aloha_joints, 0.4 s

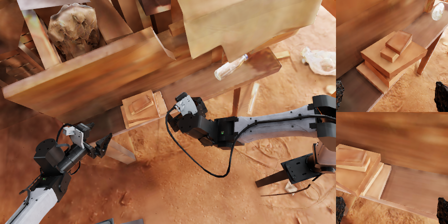R joints 65 110 72 4 43 20, 321 -35 151, 88 26 -40, 31 -95 6, 93. L joints -13 73 30 18 33 12, 328 270 151, 62 -70 -36, -74 -67 5, 90. Camera -11 10 839, 43 0 -90, -28 -95 -13
[-0.222, 1.277, 0.525, 0.310, 0.570, 0.204, 0.96, 1.128, 1.915, 1.254, 0.077, 0.742, 0.353, 0.99]

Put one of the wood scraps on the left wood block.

[-0.222, 1.277, 0.525, 0.311, 0.569, 0.204, 0.97, 1.129, 1.905, 1.253, 0.065, 0.742, 0.359, 1.00]
